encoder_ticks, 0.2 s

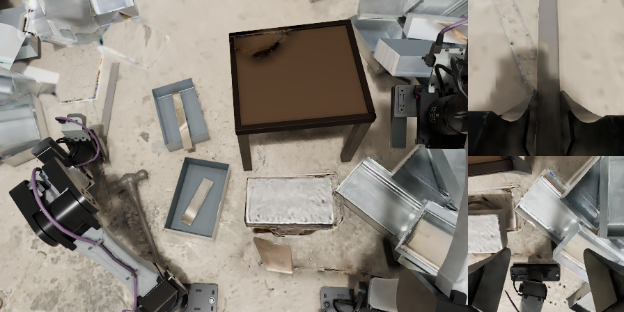R joints -12 86 111 -88 -5 -10, 274 -271 316, 45 -1 -89, -2 -100 0, 87. L joints 45 125 63 30 38 21, 426 504 19, 91 2 -42, 3 -100 0, 26. Camera -9 -3 884, 40 10 -91, 4 -99 -10
1911,3029,3305,1046,1991,1933,87,2558,3470,2763,2387,2483,2289,26

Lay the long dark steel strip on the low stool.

1911,3029,3305,1046,1991,1933,87,2558,3461,2765,2370,2484,2287,0
